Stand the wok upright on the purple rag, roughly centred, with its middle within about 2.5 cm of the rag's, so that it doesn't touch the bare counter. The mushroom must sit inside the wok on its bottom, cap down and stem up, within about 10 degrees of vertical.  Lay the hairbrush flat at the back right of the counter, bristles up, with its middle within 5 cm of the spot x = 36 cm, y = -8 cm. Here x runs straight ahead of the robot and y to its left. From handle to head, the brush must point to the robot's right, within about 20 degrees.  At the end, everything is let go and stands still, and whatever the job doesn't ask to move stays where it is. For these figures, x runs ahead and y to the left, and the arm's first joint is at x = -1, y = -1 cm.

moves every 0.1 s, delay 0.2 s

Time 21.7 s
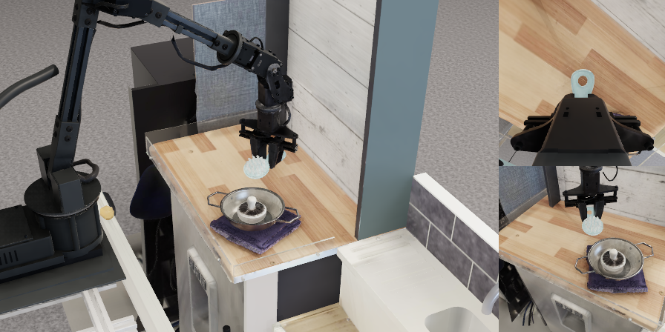C532 R509663511502600502411501546019

R530499477500470499490
R528502479500470499490
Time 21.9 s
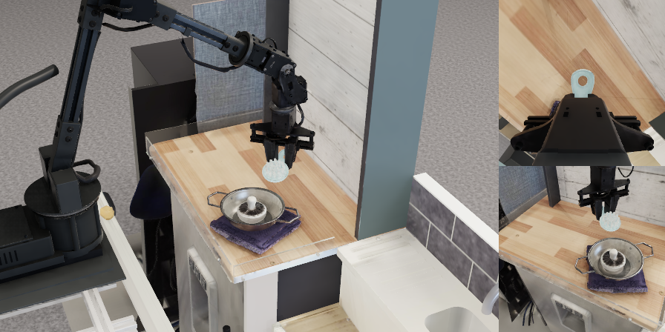C532 R515662508503600503403502523019

R528505478499471499490
R520510483499476499490
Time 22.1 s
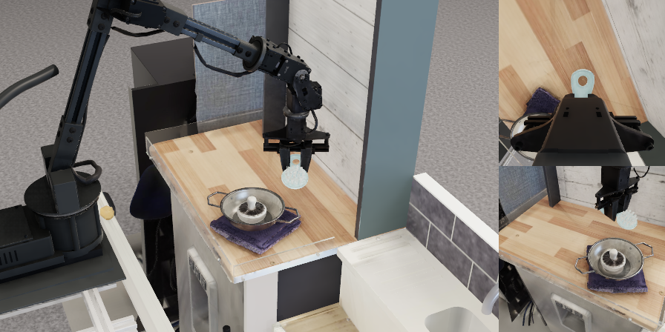C532 R520663504502600503400502499019

R513513488499481499490
R508512493499487499490
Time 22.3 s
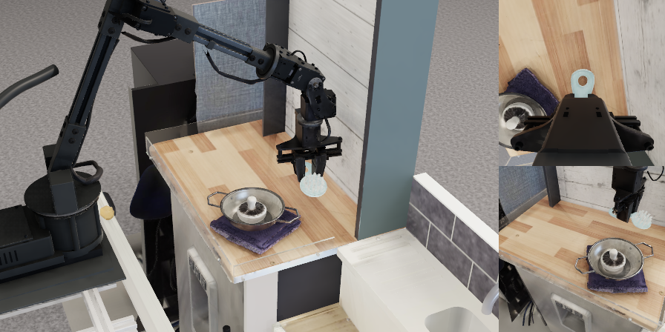C532 R524665501502600503403502477019

R507509496500494498490
R506502496
